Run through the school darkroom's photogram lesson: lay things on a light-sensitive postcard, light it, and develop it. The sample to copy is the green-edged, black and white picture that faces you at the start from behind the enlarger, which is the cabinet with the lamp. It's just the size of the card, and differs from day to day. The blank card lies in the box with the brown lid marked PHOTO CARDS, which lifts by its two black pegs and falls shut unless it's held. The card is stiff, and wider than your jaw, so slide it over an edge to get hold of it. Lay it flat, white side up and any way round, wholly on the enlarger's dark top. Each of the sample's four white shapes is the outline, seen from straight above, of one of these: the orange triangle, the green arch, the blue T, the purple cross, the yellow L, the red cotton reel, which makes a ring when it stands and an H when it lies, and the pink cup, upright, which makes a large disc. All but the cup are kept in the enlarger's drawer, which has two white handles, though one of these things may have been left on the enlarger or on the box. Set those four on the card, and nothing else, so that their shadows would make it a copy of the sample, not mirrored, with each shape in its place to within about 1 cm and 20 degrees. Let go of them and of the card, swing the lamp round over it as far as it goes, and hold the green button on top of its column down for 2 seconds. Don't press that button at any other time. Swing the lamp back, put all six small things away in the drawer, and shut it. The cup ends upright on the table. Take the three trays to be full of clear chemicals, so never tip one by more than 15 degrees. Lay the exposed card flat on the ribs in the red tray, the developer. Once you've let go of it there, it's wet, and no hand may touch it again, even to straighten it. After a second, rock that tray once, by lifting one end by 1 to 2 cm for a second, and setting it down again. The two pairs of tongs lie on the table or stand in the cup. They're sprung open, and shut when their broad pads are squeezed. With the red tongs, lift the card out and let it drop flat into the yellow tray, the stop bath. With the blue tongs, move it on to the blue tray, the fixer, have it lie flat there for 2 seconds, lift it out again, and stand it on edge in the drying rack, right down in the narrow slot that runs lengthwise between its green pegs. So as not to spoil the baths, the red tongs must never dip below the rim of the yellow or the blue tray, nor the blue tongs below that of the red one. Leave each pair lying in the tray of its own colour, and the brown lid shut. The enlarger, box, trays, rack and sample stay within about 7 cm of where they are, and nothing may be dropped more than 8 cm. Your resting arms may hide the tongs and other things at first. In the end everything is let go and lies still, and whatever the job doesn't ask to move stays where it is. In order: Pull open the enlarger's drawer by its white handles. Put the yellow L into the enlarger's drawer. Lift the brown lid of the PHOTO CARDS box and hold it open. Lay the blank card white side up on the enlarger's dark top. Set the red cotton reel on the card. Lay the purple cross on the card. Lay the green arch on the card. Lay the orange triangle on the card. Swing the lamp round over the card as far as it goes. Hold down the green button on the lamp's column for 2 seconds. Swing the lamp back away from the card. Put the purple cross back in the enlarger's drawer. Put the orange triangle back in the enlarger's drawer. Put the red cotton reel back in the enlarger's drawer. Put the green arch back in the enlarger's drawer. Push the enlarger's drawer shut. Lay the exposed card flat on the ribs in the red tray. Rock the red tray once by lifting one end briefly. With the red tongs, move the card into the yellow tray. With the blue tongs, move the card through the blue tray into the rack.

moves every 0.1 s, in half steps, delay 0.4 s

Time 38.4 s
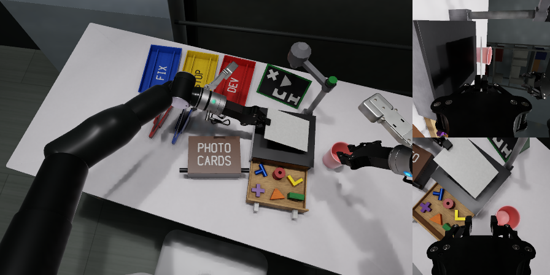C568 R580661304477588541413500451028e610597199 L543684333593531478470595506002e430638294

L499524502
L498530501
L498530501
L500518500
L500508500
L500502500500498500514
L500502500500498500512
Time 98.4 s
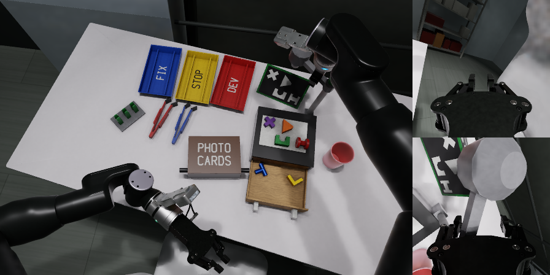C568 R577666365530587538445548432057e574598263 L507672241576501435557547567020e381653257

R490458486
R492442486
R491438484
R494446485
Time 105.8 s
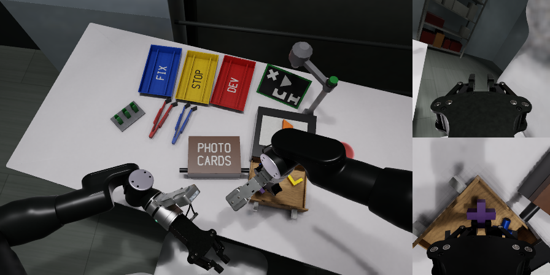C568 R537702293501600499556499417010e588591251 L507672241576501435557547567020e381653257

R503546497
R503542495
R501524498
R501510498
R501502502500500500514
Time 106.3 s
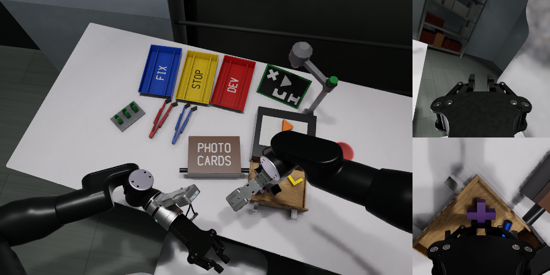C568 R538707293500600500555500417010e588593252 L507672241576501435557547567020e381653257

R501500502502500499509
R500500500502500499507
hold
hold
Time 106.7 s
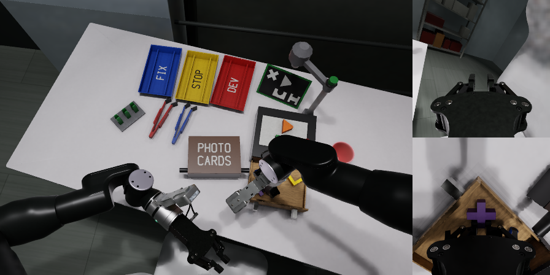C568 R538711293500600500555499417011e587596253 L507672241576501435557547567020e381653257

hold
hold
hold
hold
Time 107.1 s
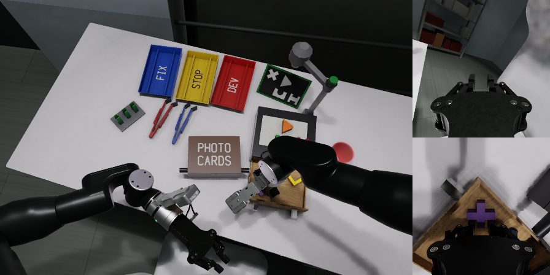C568 R538711293501600500555500417018e587595253 L507672241576501435557547567020e381653257

hold
R501474502
R501448502
R507426517502492499526
R510420530504484499526
R524412556506474498518
R532408572507466496500
R544420594511460495500
R546434601513454494500
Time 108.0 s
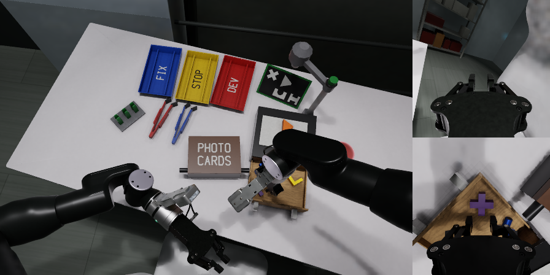C568 R539701294501600500558500419033e588590250 L507672241576501435557547567020e381653257

R549462605512450492500
R546480606511448493500
R543516596509454493500e482540532
R539542589509458495500e481558536
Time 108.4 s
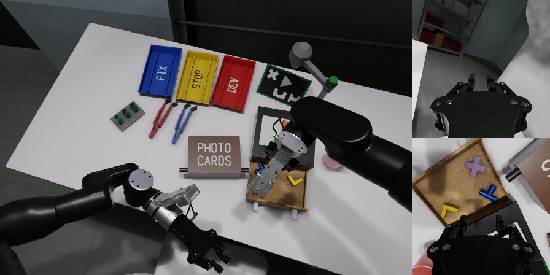C568 R546686308503600505578501438043e588583249 L507672241576501435557547567020e381653257

R525552560503468497500
R517544539501480498500
R503524520500490500500
R499510504
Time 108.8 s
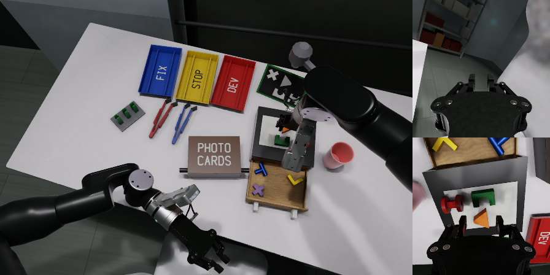C568 R556683329504599516596501471043e584586253 L507672241576501435557547567020e381653257

R496500501
hold
hold
hold
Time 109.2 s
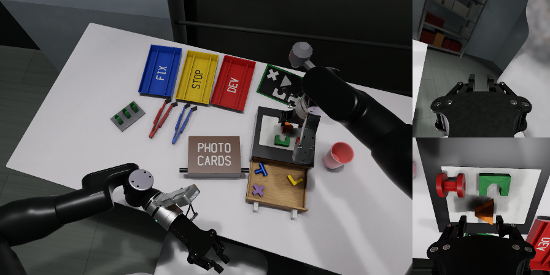C568 R560690336503598517599500483043e582593257 L507672241576501435557547567020e381653257

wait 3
R498514501
R495528504
R496534501
R499532498
R502520499
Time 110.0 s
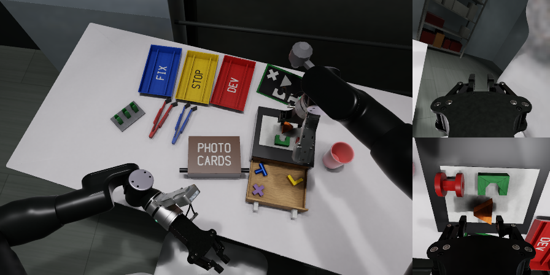C568 R559690336503598517599500484043e581593257 L507672241576501435557547567020e381653257

R502510499
R502502499500502500460
R502500499500502500460
R502500499500500500468
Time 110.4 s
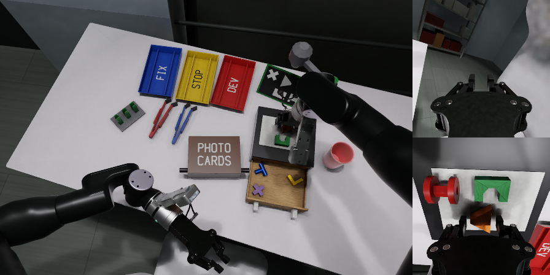C568 R558696336503598517599500484043e580596258 L507672241576501435557547567020e381653257

R502502499500500500472
R504500499502500499472
R504500499502500499472
hold
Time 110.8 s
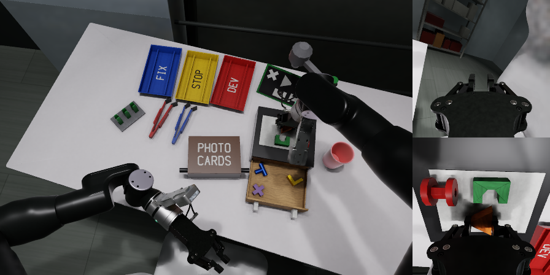C568 R558696337503598517599500483029e580596259 L507672241576501435557547567020e381653257

hold
hold
hold
hold
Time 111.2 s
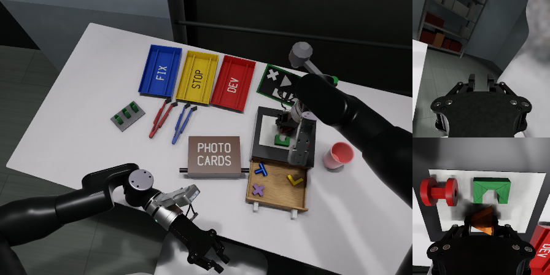C568 R558696337503598518599500484029e581596258 L507672241576501435557547567020e381653257

R501470498
R501440498
R503436460
R504448422
R504482387
R504504379
R504528372
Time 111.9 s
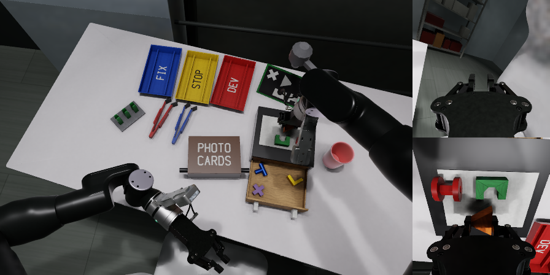C568 R558690334503598518599500483029e583592255 L507672241576501435557547567020e381653257

R503536375e557522422
R503550381e549534430
R498560387
R498554411
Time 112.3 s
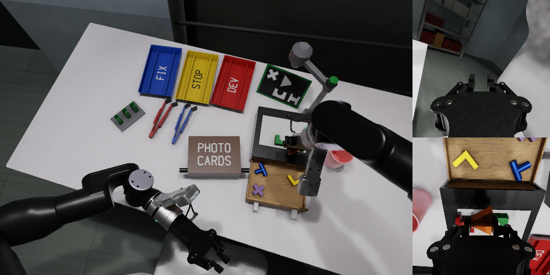C568 R559688313503598518599500483029e595587242 L507672241576501435557547567020e381653257

R500542434
R502522468
R498510486
hold
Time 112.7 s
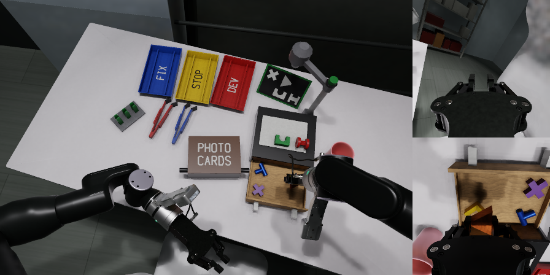C568 R560697291503598519599500484029e603591229 L507672241576501435557547567020e381653257

hold
R498518501
R498536501
R499544498
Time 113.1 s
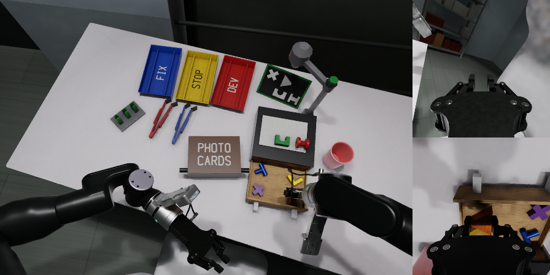C568 R560701285503598518599500483029e605593226 L507672241576501435557547567020e381653257

R501542498
R501526498
R501510498e501514502
R500502500498500499514e502510499
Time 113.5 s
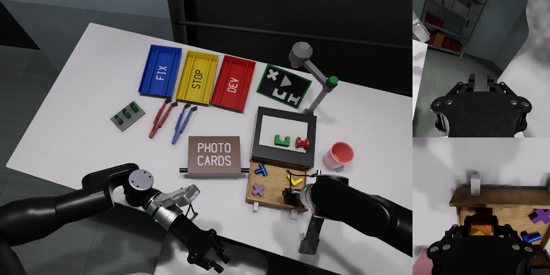C568 R560705286503598519599500483029e605595227 L507672241576501435557547567020e381653257

R502500501498500499509
R501500502500500500507
hold
hold
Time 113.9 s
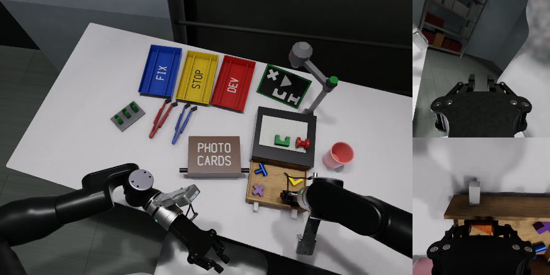C568 R560710285503598518599500484029e604597229 L507672241576501435557547567020e381653257

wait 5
R500474500
R500446500
R489426520502500499509
R475420536502502499509
R460414559502500499507
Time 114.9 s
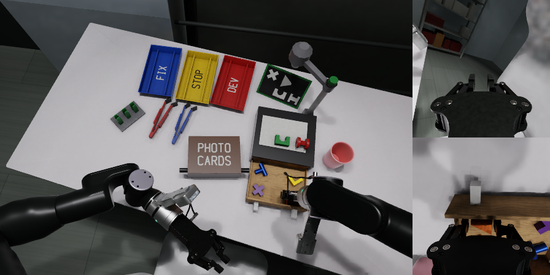C568 R560709285503598517599500484037e604598229 L507672241576501435557547567020e381653257

R449410572
R461414592
R474420601503500497500e461480556
R511446609e468496548
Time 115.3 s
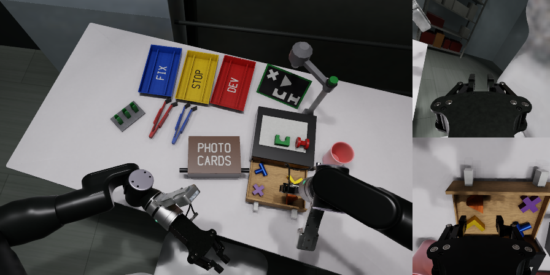C568 R556696288502599516598501482044e604593229 L507672241576501435557547567020e381653257

R534474609502504499500
R568516583
R582542558
R572548530
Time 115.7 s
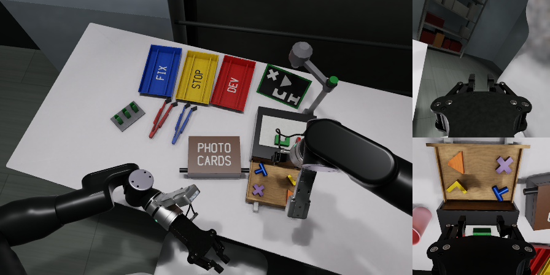C568 R550680306503599517598500482046e597588239 L507672241576501435557547567020e381653257

R554540516
R527522507
R510510499
hold
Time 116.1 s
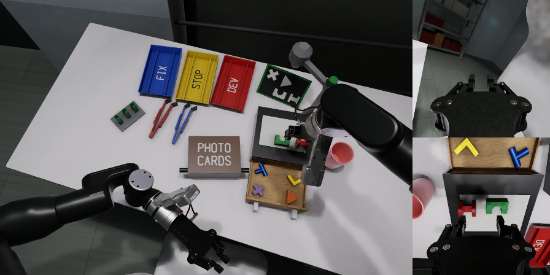C568 R562682321503598518598500481046e594591244 L507672241576501435557547567020e381653257

hold
hold
R503522497
R503544495
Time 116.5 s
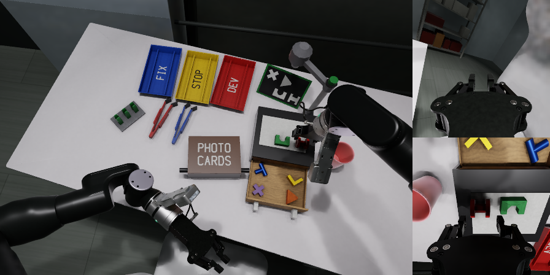C568 R567686323503598518598500480046e595594244 L507672241576501435557547567020e381653257

R503556495
R499552496
R499532498
R499512498
R501500502500500500460
R501500502500500500460
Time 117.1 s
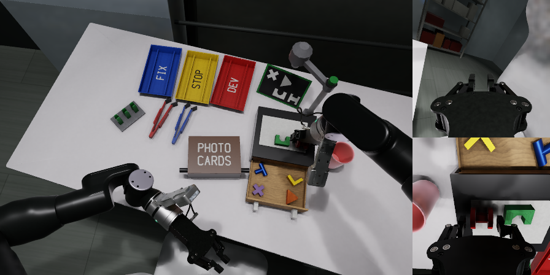C568 R568694322504598518598500480046e595596245 L507672241576501435557547567020e381653257

R501500502500500500466
R499500502500498500470
R498500501500498500470
R500500500500500500470
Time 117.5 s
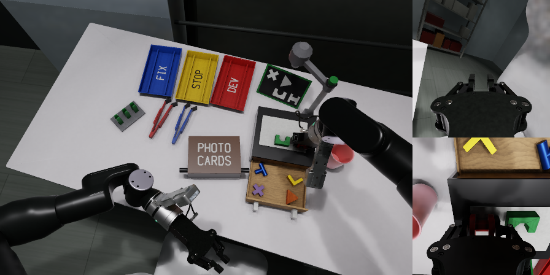C568 R568696322503598517598500480033e594598245 L507672241576501435557547567020e381653257

hold
hold
hold
hold
